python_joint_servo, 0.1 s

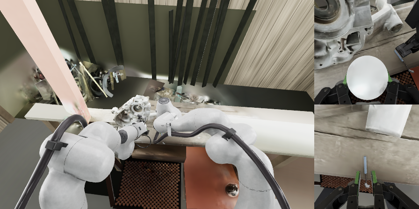R joints 19 39 13 -96 -11 133 32, 580 -8 58, -2 -1 -100, 12 -99 1, 28. L joints -23 16 4 -148 3 205 -1, 558 142 131, 62 -23 -75, -35 -94 0, 69. Camera -44 59 1086, 66 -2 -75, -2 -100 2
right.servo_j([0.331, 0.683, 0.230, -1.681, -0.192, 2.317, 0.564])
right.gripper.move(0.028)
left.servo_j([-0.409, 0.278, 0.065, -2.576, 0.047, 3.574, -0.010])
left.gripper.move(0.069)

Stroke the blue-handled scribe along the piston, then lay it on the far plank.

right.servo_j([0.342, 0.758, 0.213, -1.660, -0.211, 2.391, 0.574])
right.gripper.move(0.027)
left.gripper.move(0.028)
